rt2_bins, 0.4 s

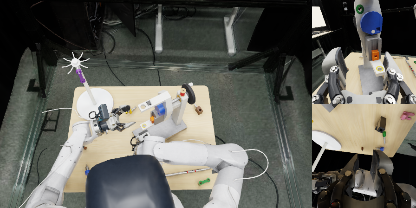R 298 29 194, 21 34 -92, -98 9 -19, 23. L 456 37 267, 28 -93 25, -95 -30 -6, 73. Camera 17 -44 1255, 44 -3 -90, -1 -100 2

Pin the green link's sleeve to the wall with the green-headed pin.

0 105 197 99 94 146 151 211 123 163 122 128 133 112 109
